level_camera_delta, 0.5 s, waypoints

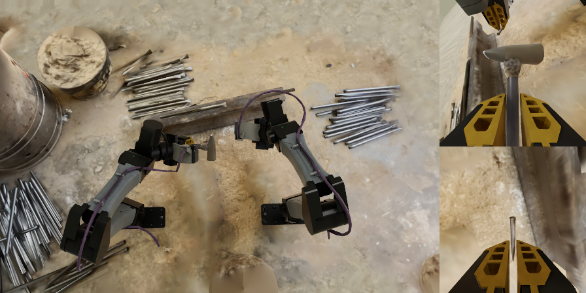R 112 1171 347, -34 91 24, 5 -24 97, 6. L -100 1148 299, 72 63 29, -2 43 -90, 17. Camera 1248, 0 97 25, 100 0 0

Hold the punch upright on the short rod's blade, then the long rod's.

R526538480484497464494 L504562454455498506483
